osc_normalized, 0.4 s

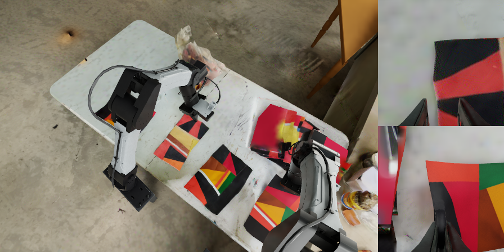R 384 -220 77, 1 -33 -94, -100 -4 1, 9. L 379 215 40, 0 -37 -93, -100 -4 1, 29. Camera 63 -25 787, 31 29 -90, 68 -74 0

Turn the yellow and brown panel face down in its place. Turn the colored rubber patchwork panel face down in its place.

[0.000, 0.000, 0.000, 0.000, 0.000, 0.000, 0.87, -0.002, 0.010, -0.143, 0.003, -0.002, 0.041, 0.40]
